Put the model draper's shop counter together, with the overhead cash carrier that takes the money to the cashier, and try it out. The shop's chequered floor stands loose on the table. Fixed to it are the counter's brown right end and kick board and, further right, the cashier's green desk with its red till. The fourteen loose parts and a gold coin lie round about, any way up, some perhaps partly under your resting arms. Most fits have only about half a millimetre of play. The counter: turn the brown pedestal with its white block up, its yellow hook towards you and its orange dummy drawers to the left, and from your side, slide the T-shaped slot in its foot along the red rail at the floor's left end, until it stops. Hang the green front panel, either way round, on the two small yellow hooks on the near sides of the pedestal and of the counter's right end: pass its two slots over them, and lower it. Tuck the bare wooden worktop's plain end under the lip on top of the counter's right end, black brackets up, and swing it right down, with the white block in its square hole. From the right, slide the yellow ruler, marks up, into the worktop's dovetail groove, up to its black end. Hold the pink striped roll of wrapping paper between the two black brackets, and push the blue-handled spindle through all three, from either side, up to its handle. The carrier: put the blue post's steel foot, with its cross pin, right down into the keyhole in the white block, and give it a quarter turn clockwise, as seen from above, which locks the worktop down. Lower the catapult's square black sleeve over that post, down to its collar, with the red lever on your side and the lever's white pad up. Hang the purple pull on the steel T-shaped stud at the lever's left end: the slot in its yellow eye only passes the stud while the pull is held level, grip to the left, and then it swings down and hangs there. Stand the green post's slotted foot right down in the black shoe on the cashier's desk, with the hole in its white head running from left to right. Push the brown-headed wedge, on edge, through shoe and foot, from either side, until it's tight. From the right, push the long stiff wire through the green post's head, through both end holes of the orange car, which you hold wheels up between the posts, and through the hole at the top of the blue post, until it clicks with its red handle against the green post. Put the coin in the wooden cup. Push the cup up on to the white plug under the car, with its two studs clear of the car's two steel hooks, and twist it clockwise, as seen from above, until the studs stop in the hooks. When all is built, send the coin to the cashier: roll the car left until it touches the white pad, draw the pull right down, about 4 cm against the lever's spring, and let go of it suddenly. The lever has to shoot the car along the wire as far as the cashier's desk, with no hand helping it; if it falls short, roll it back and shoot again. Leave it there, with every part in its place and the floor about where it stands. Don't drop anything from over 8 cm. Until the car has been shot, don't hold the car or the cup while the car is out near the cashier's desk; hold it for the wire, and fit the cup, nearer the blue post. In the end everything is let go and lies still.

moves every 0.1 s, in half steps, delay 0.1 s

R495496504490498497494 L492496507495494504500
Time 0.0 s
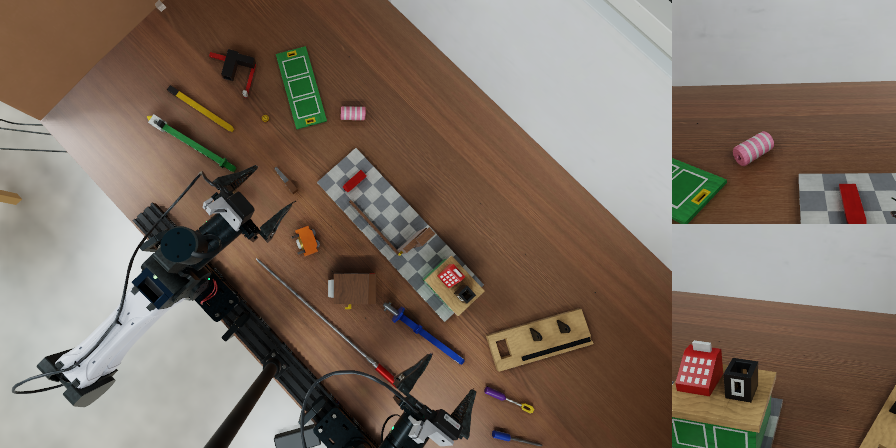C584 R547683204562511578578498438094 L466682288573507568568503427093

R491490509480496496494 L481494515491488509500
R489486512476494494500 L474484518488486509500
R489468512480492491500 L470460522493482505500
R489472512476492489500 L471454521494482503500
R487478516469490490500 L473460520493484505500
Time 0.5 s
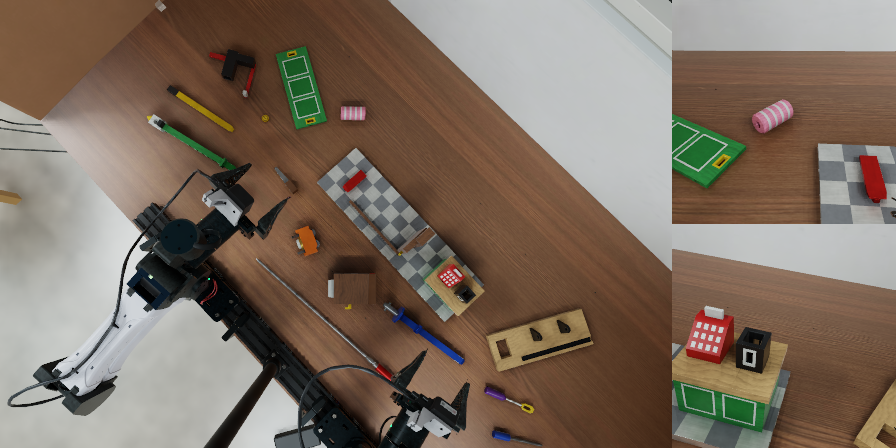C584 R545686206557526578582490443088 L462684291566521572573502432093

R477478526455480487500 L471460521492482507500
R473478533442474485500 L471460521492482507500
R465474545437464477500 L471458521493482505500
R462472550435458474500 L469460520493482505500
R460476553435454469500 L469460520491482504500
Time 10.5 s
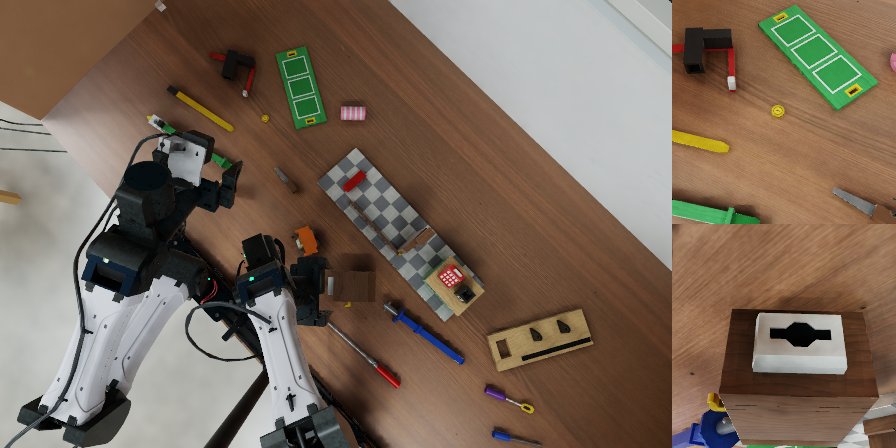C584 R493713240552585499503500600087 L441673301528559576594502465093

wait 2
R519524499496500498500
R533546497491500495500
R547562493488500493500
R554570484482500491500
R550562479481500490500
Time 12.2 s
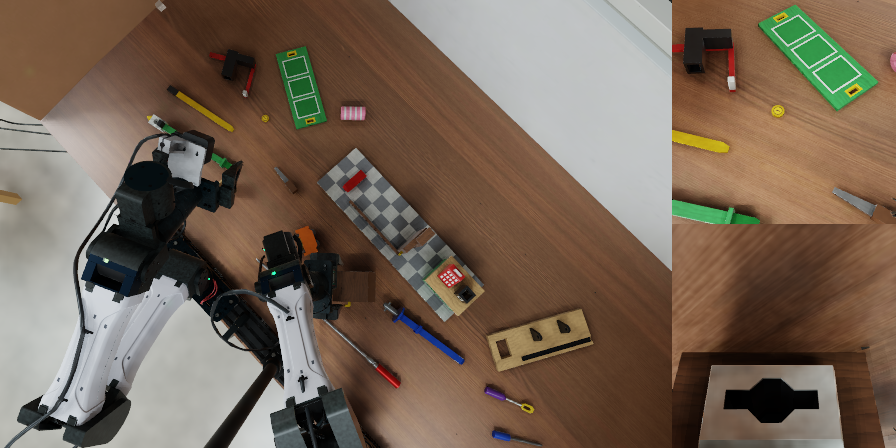C584 R498722243550587501504497600087 L441673301528559576594502465093

R516526488494500494500
R518526487494500494500
R519526485492500493500
R520526484492500493500
R520524484492500493500
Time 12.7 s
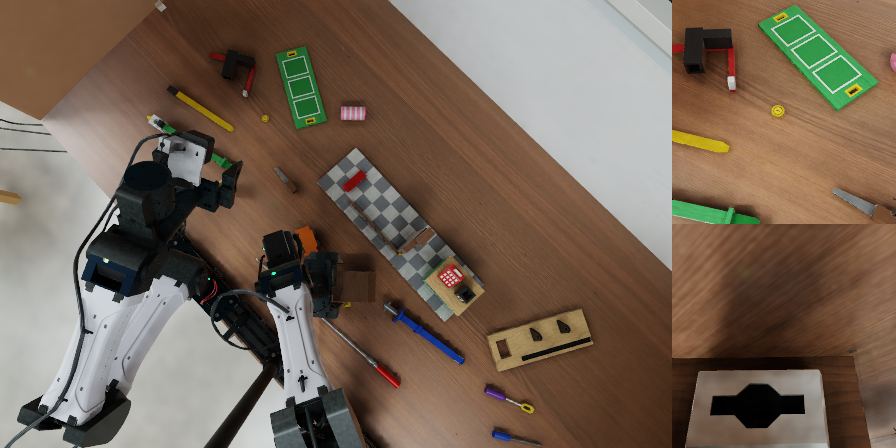C584 R498722243550587501504496600087 L441673301528559576594502465093

R517520486492500493500
R513516493493500496500
R512514495495500497500
R506510497
R503504499
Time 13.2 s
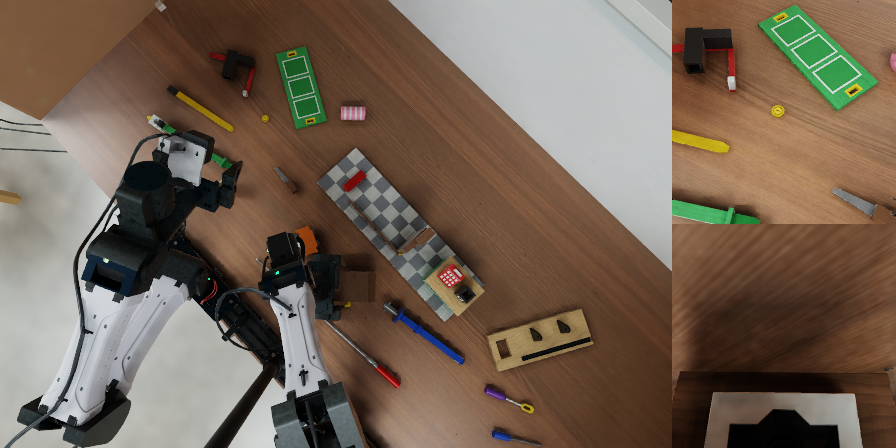C584 R500725241551586499504499600087 L441673301528559576594502465093

hold
hold
hold
R500500500500500500460
R500500500500500500460
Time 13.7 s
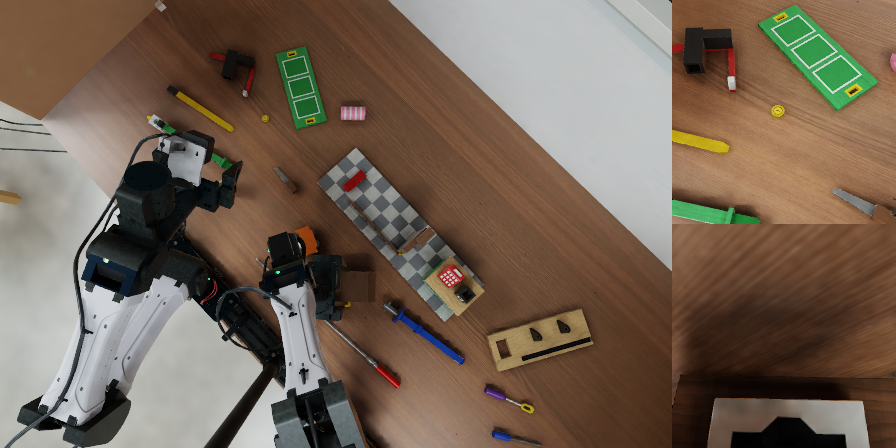C584 R500725241552585498504500600075 L441673301528559576594502465093

R499500502500500500460
R499500502500500500460
R499500502500500500460
hold
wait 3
R499500502502500501514
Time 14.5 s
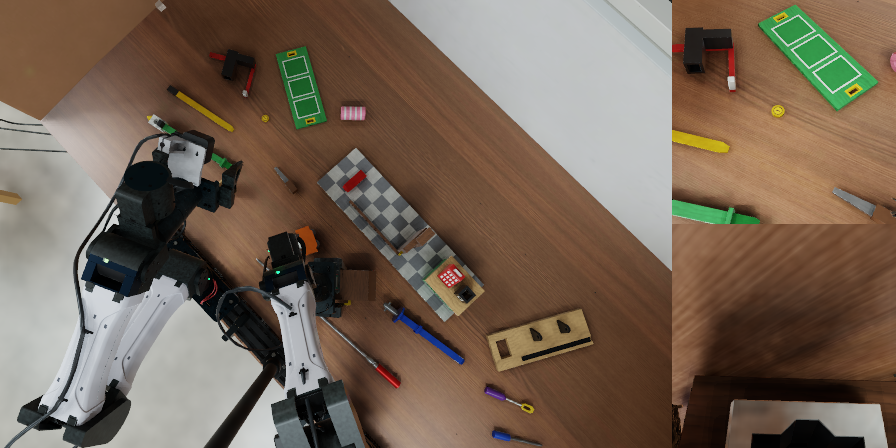C584 R500725241552585498504500600075 L441673301528559576594502465093

R499500502502500501514
R500500500500500500512
hold
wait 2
R471462507509502505500
R443428513513502509500
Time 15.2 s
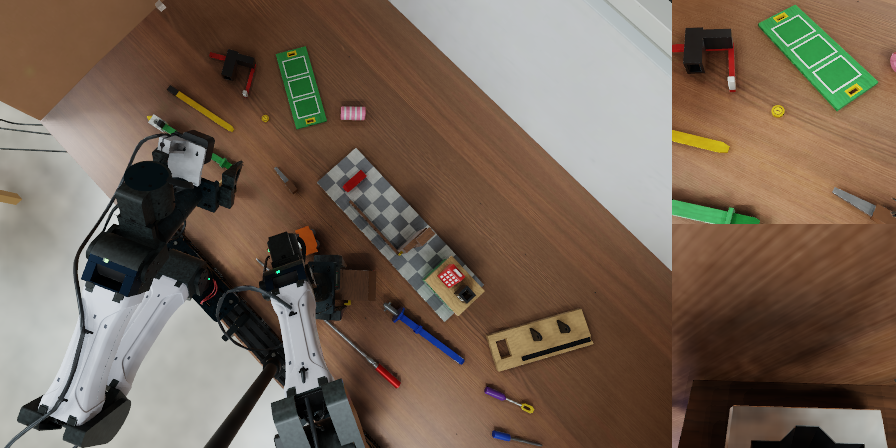C584 R501725241552585498504500600087 L441673301528559576594502465093

R440418515515504510500
R437418516516502509500
R461438504508502507500
R479454498503502504500
R486466497501502503500
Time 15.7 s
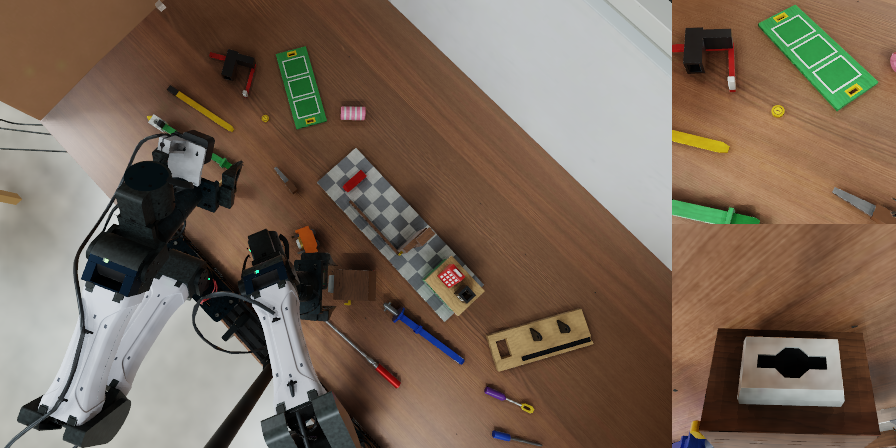C584 R495716242553585498504500600087 L441673301528559576594502465093

R484472500
R483478502506500506500
R484482500506500506500
R484482500504500505500
R486482501504500505500
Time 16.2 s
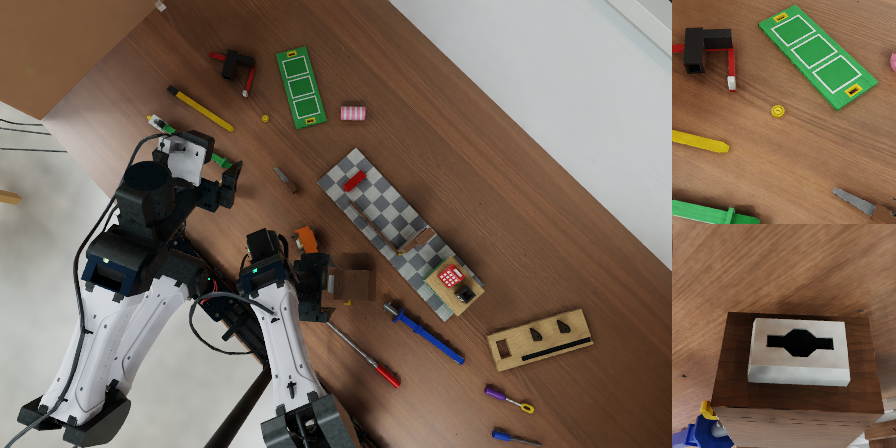C584 R494714241554584496504502600087 L441673301527559576594502465093

R489484503504500505500
R494486503504500505500
R496490503
R497496501
hold
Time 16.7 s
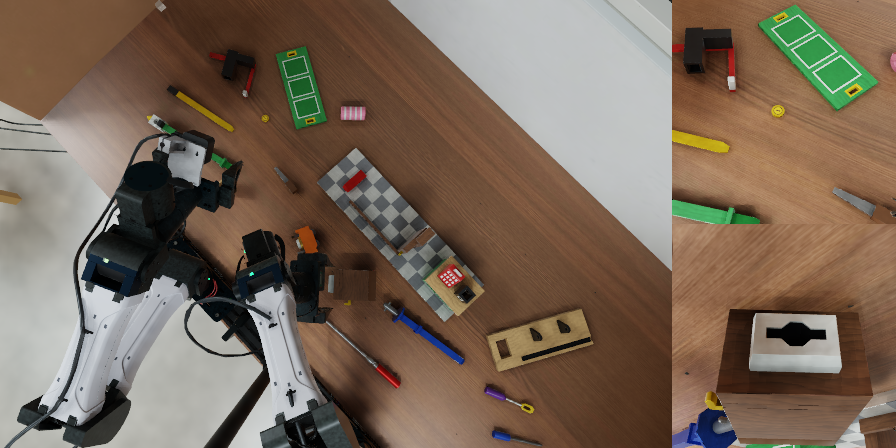C584 R493712241552586498504499600087 L441673301527559576594502465093

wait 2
R531540496494500494500
R563580493487502491500
R572592484485502490500
R575592475481502490500
R544564485489500492500
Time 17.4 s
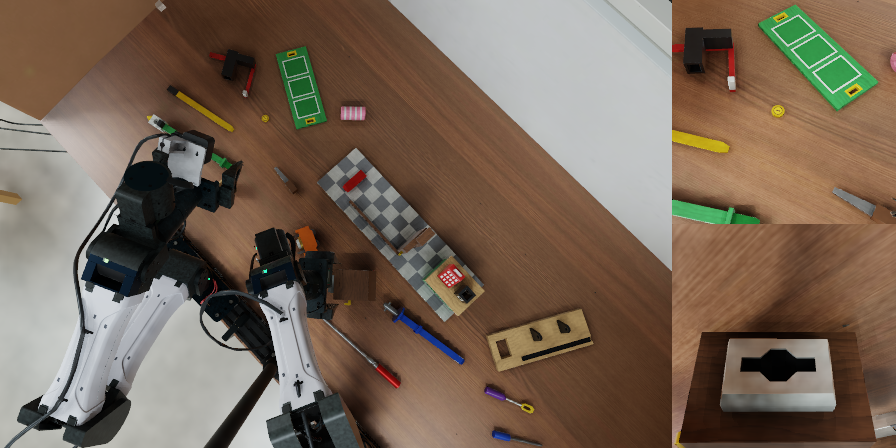C584 R497719243550586499506498600087 L441673301527559576594502465093

R520538497497498496500
R514526496
R517524489492498493500
R520524484490500493500
R519524485492500493500
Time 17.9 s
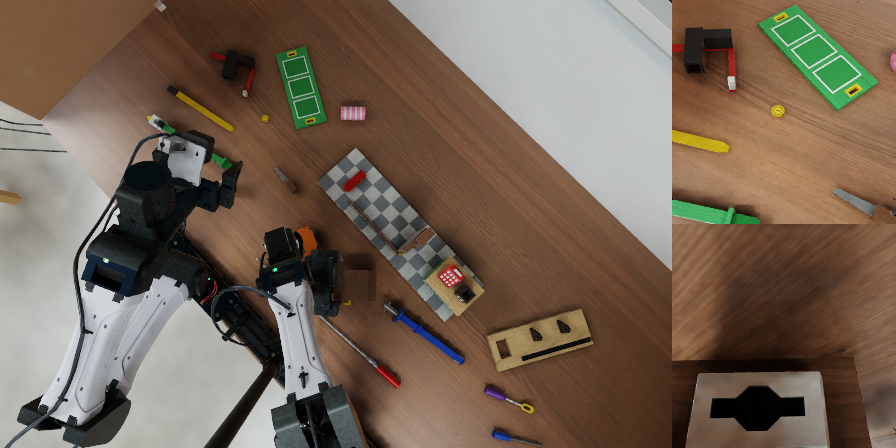C584 R499722244550587501506496600087 L441673301527559576594502465093

R519524485492500493500
R520522484490500493500
R516520488492498493500
R514518491494498494500
R513516493496500495500
R508508498
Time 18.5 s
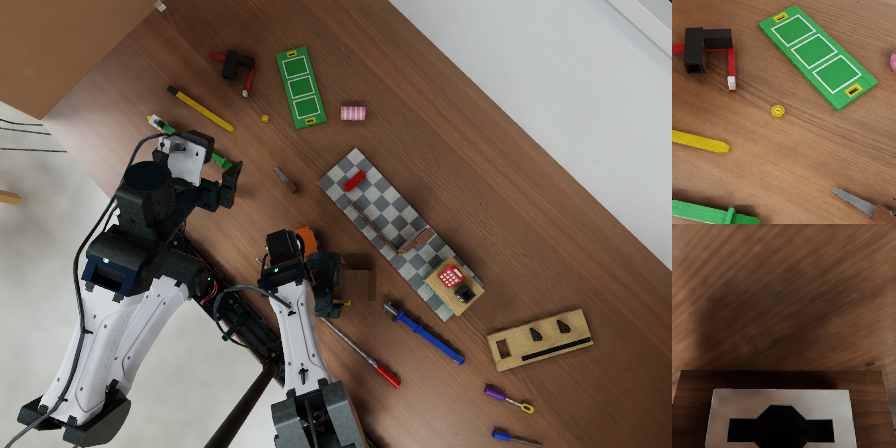C584 R500724242551586498505499600087 L441673301527559576594502465093

R504502500
hold
hold
hold
R498500499499500502460
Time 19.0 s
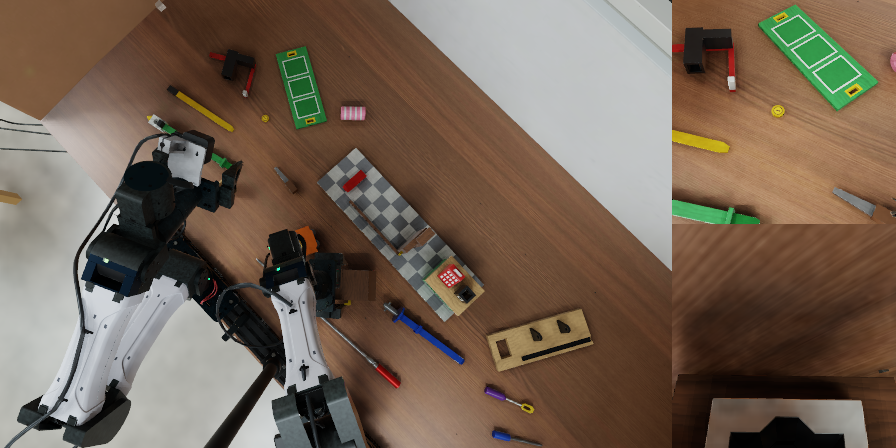C584 R501725242552585498506499600087 L441673301527559576594502465093

R498500499499500502460
R499500502500500500460
R498500499499500502460
R497500501499500502460
hold
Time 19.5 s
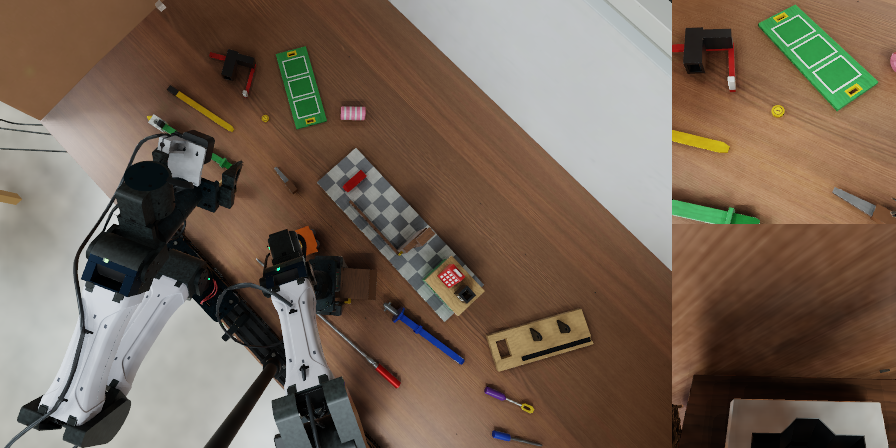C584 R501725242552585498505499600075 L441673301527559576594502465093

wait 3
R499500502502500501514
R499500502502500501514
R498500499500500500512
hold
hold
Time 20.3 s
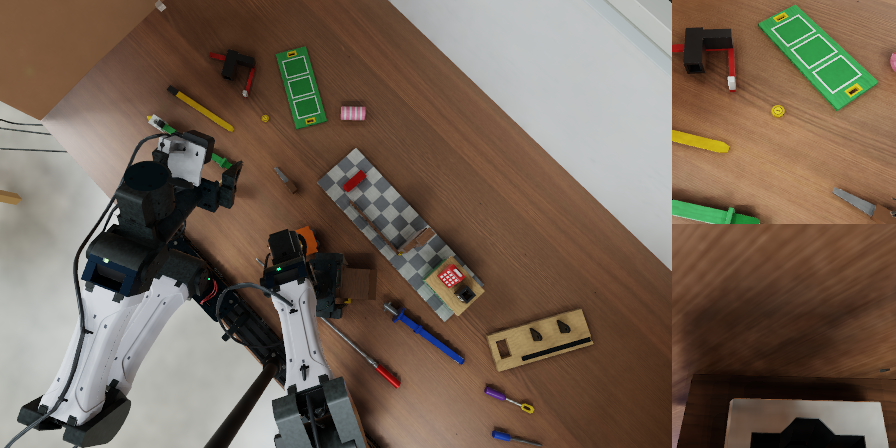C584 R501725242552585498505499600087 L441673301527559576594502465093

hold
R472466505506502506500
R444432511513502509500
R439420517514504508500
R438418519517502507500
R463434510510502503500
R485450503504502500500
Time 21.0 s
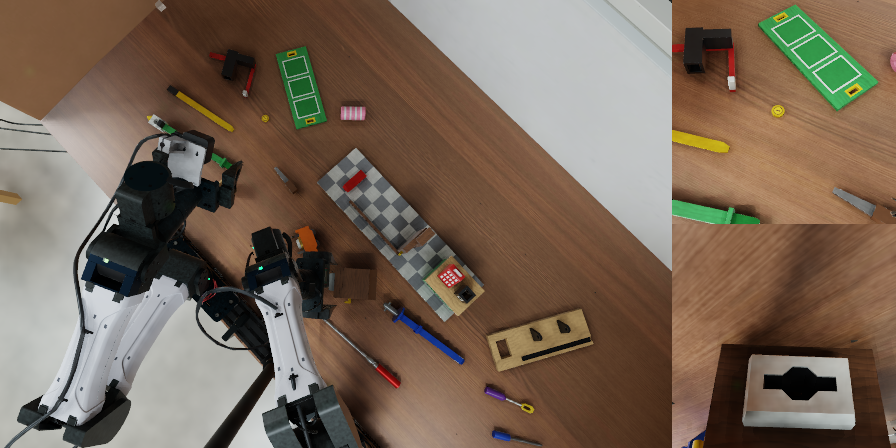C584 R495718242552586496506501600087 L441673301527559576594502465093

R492462502503500499500
R490470506506500501500
R490474506508500502500
R490476506508500502500
R490476506508500502500
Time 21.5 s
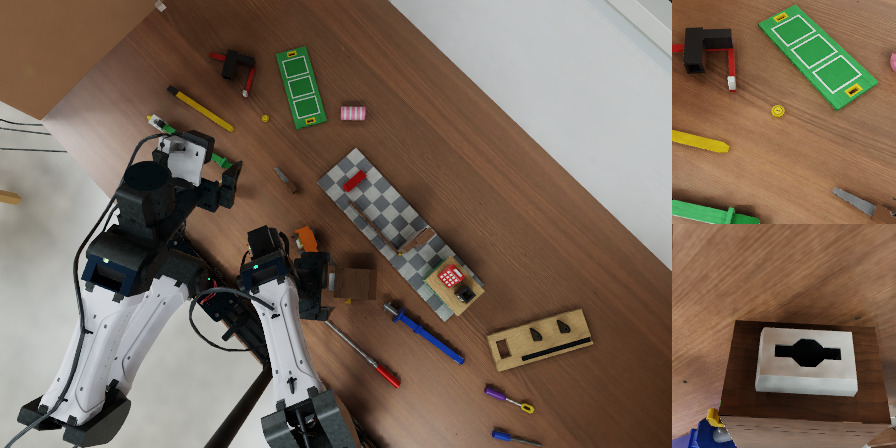C584 R494715242552585495506503600087 L441673301527559576594502465093

R490476506508500502500
R490476506508500502500
R492476507506500501500
R492478507506500501500
R494484506506500501500
R499492502
hold
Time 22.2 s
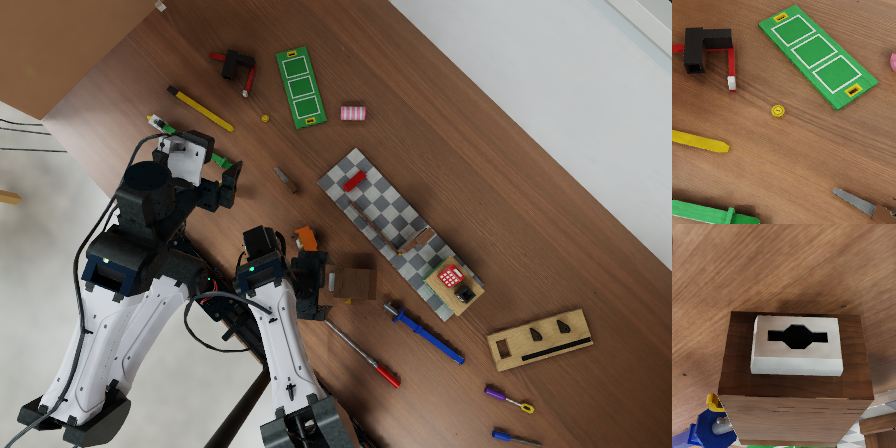C584 R493712242552586497506500600087 L441673301527559576594502465093

hold
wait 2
R532542495493500496500
R564582491486500492500
R569592482484500491500
R571586477482502491500
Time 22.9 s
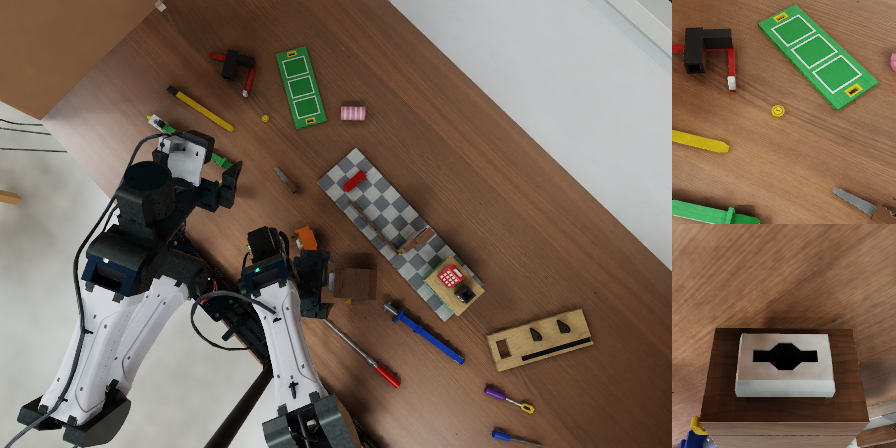C584 R497718243551586498508498600087 L441673301527559576594502465093

R539560487489500494500
R514538499496498498500
R510526499
R512526491492498498500
R514524487490498497500
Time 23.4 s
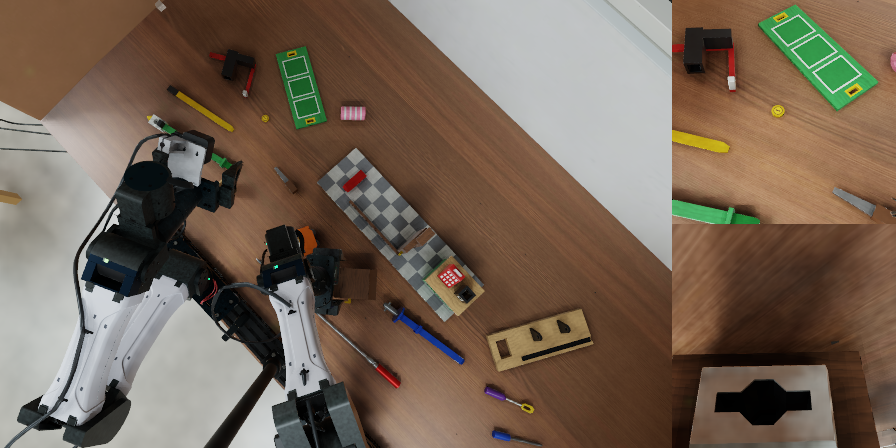C584 R499722245551586500508496600087 L441673301527559576594502465093

R514524487490498497500
R514524487490498497500
R514526487490500497500
R513524489492500498500
R512520491492500498500
R508514493495500497500
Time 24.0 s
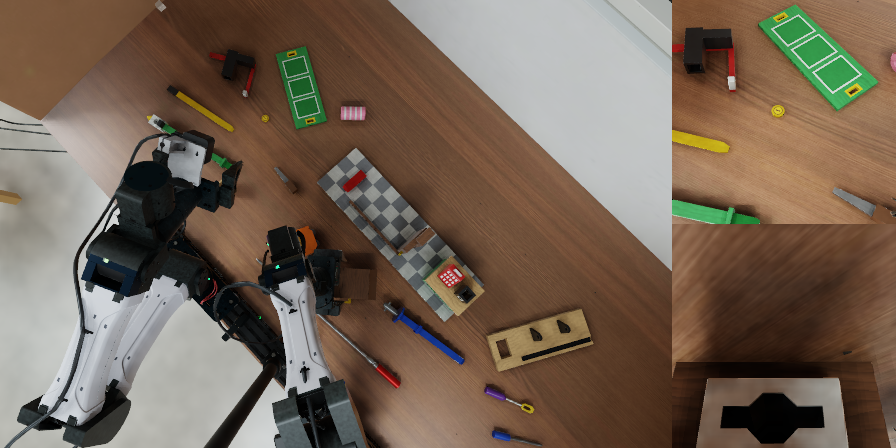C584 R500724244551586498507498600087 L441673301527559576594502465093

R502508496
hold
hold
hold
hold
R500500500500500500460
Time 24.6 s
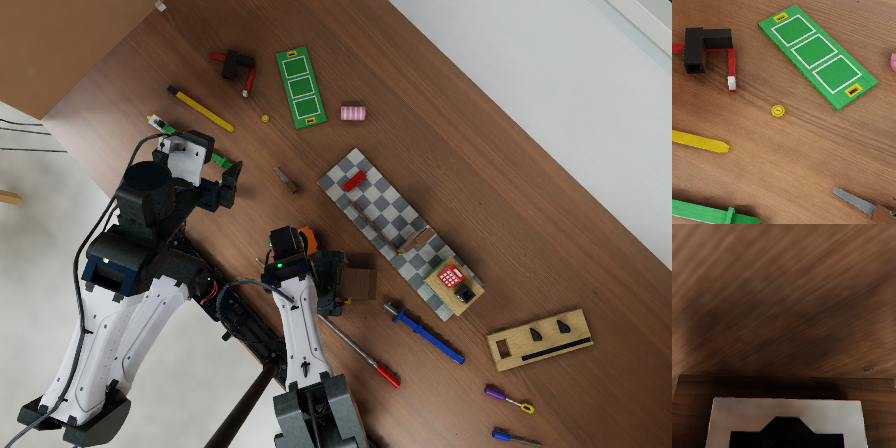C584 R501725243552586497507500600087 L441673301527559576594502465093

R500500500500500500460
R500500500500500500460
R500500500500500500460
R500500500500500500460
hold
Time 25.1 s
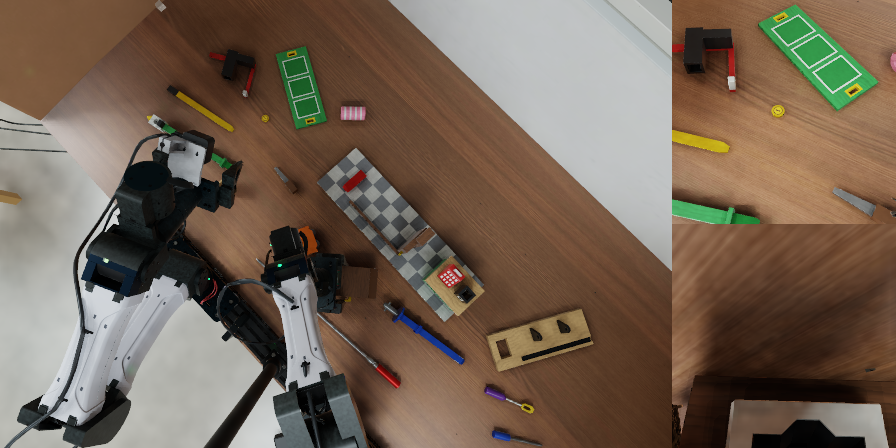C584 R501725243552586497507500600075 L441673301527559576594502465093

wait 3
R500500500500500500514
R500500500500500500513
R500500500500500500512
hold
hold
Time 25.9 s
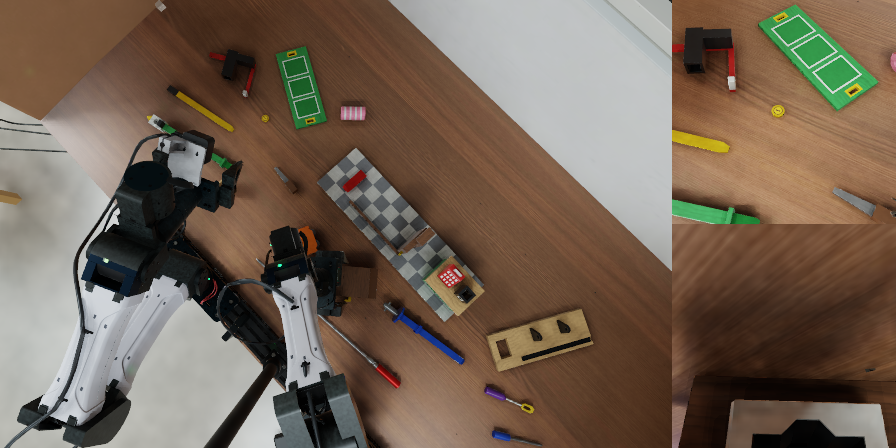C584 R501725243552586497507500600087 L441673301527559576594502465093

hold
R471466507507502504500
R445432514513502509500
R440418518513504509500
R438416523518502509500
R458434514511502508500
R476448507504502505500
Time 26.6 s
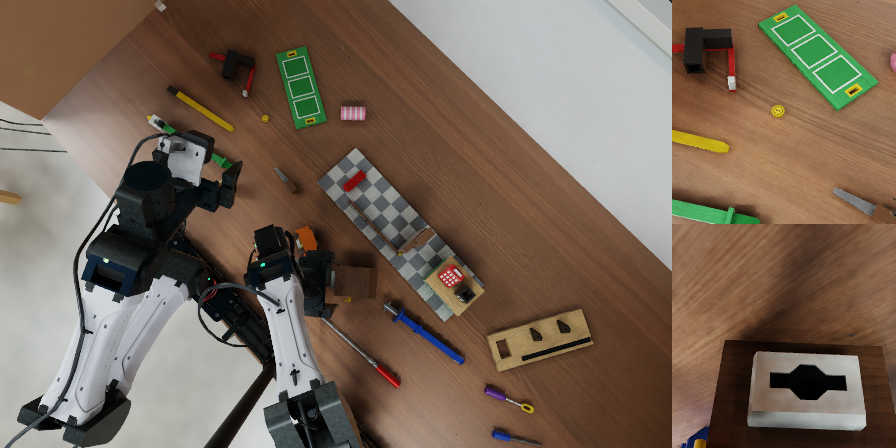C584 R495718243553585495507501600087 L441673301527559576594502465093

R485456508504502505500
R483464511508502507500
R483472511508500507500
R483474511508500507500
R483474511508500507500
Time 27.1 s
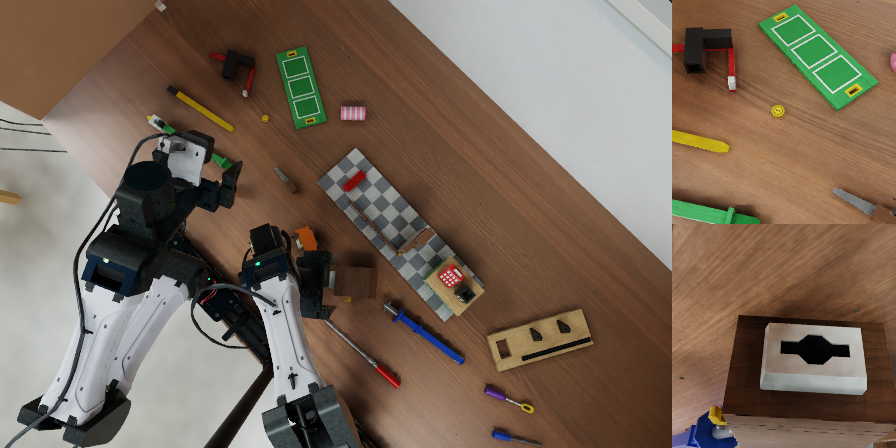C584 R496715242554584494507503600087 L441673301527559576594502465093

R483474511508500507500
R485478508508500507500
R488482505506500506500
R494484503504502505500
R496490503
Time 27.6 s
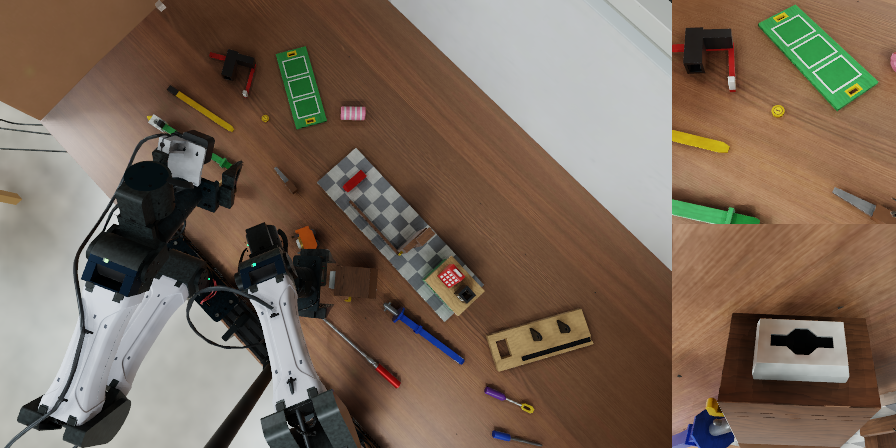C584 R494713243552585496507500600087 L441673301527559576594502465093

R497496501
hold
hold
hold
R532540495493500496500
R564580491487502491500
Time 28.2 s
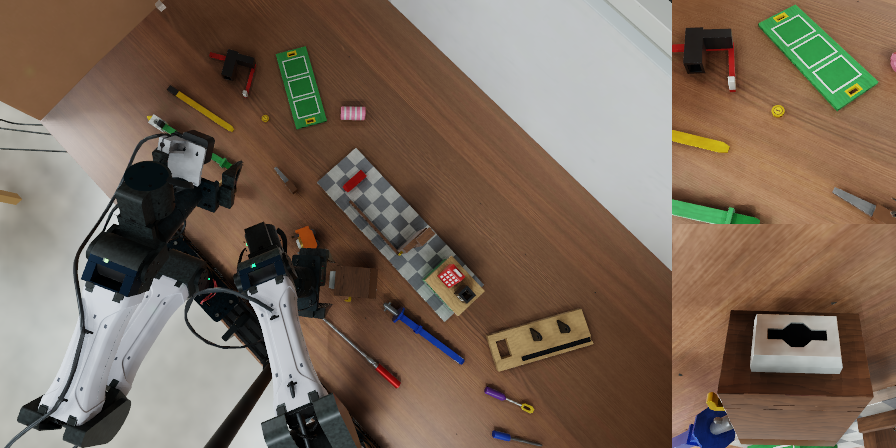C584 R493712244551586497508499600087 L441673301527559576594502465093

R570592483484502491500
R571590477482502491500
R542564486490498493500
R519540494496498495500
R514528494496498495500
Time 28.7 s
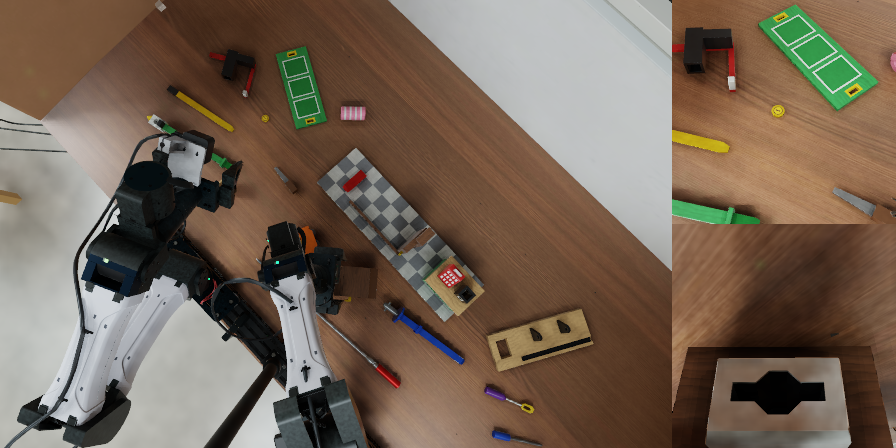C584 R500721245550587497511497599087 L441673301527559576594502465093

R516526491494498494500
R518526487492498493500
R519526485490498493500
R519526485490498493500
R519526485490498493500
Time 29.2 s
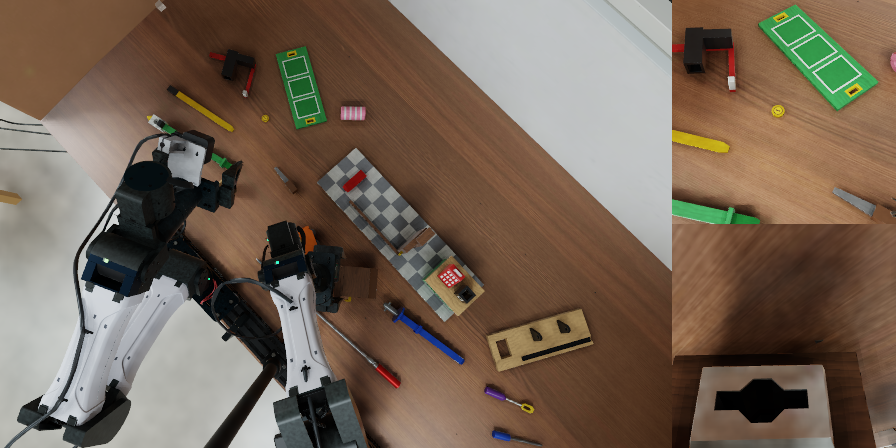C584 R499722245549587498511496599087 L441673301527559576594502465093

R516524488492498493500
R514520491494500494500
R511516492493500496500
R506508497
R503502499
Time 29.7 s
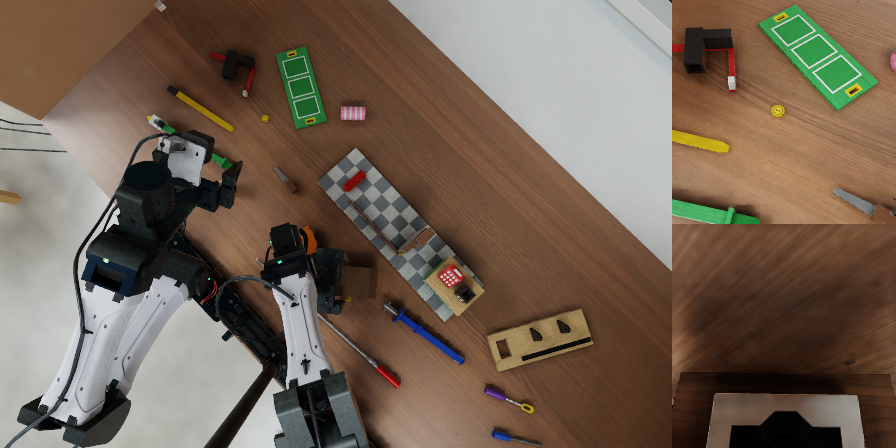C584 R501725244552586496510499600087 L441673301527559576594502465093

hold
hold
R499500502502500501460
R499500502502500501460
R500500500500500500460
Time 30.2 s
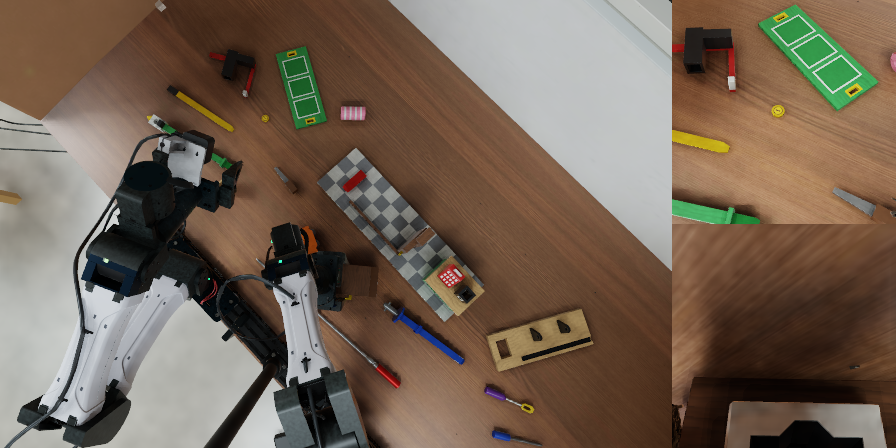C584 R501725244552585495509500600075 L441673301527559576594502465093

R500500500500500500460
R500500500500500500460
hold
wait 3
R500500500500500500514
R500500500500500500514
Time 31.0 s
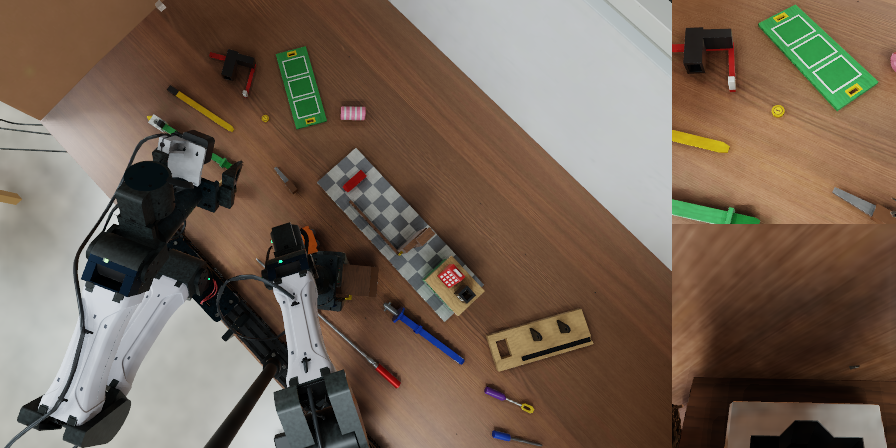C584 R501725244552585495509500600075 L441673301527559576594502465093

R500500500500500500512
hold
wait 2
R472466505507502504500
R445434514513502509500
R440420518514504508500
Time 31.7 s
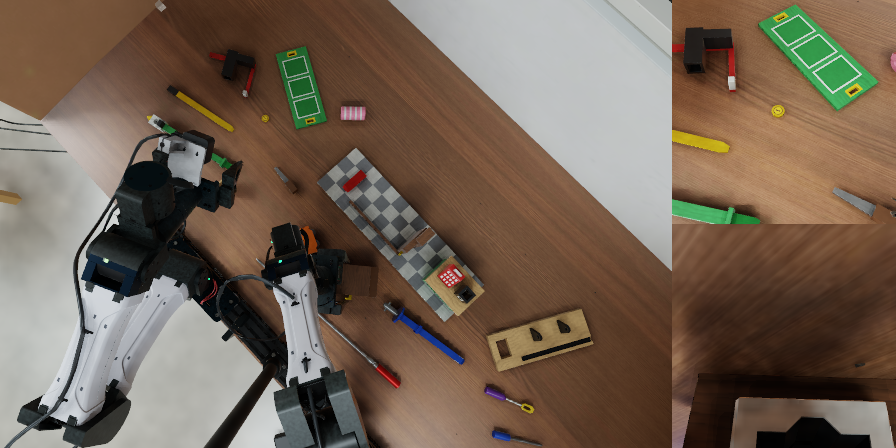C584 R501724243552585494510501600087 L441673301527559576594502465093

R433418523518502509500
R455434512510502507500
R473450504504502505500
R482460504504502505500
R480470507506502506500
